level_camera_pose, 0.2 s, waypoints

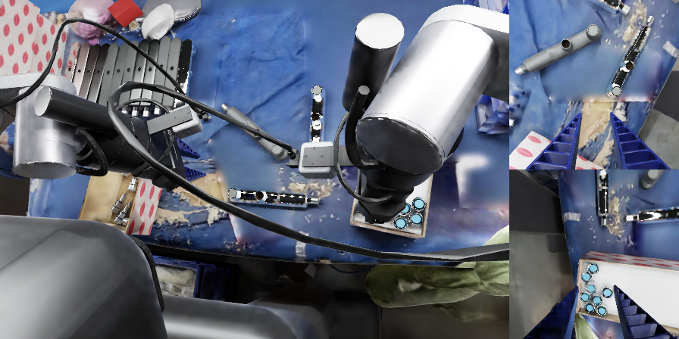R 13 557 83, -23 96 -14, 11 17 98, 48. L -288 590 157, 32 95 3, 36 -9 -93, 39. Camera 707, -28 93 22, 96 29 0
R503639271477596486511517598048 L428647289532595503536491407039

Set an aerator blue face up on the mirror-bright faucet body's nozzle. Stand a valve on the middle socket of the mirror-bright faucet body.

R503639271477596485511518598048 L415643290522597506560491420039
